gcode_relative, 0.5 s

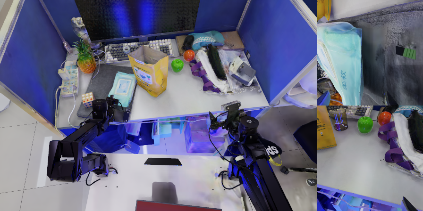R 245 -228 180, 87 34 -36, 36 -93 -1, 84. L 322 278 72, 77 -13 -63, -60 22 -77, 52. Camera -167 28 949, 49 2 -87, 3 -100 -1

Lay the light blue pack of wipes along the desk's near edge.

T1 G91 G1 X0.2 Y0.5 Z0.4 A0.0 B0.0 C0.0 S84.7
T2 G91 G1 X40.3 Y-6.9 Z-12.0 A0.2 B-0.3 C0.1 S51.3
